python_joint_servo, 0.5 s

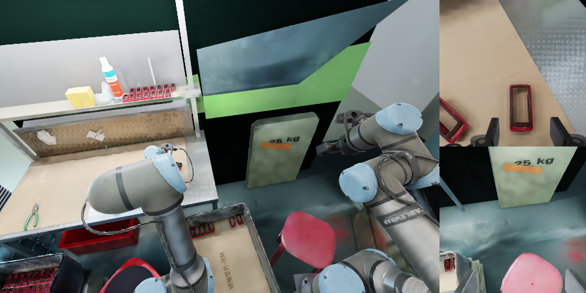R joints -73 -55 -111 -78 82 15, 380 -365 427, 49 -1 -87, -1 -100 1, 88. L joints -71 -114 -115 -16 75 32, 661 318 72, 48 -14 -87, -29 -96 -1, 55. Camera -110 67 987, 71 -2 -71, -6 -100 -3
right.servo_j([-1.274, -0.958, -1.938, -1.354, 1.439, 0.270])
right.gripper.move(0.088)
left.servo_j([-1.236, -1.993, -2.007, -0.286, 1.301, 0.564])
left.gripper.move(0.055)

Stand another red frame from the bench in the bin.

left.servo_j([-1.250, -2.064, -1.983, -0.236, 1.308, 0.551])
left.gripper.move(0.056)
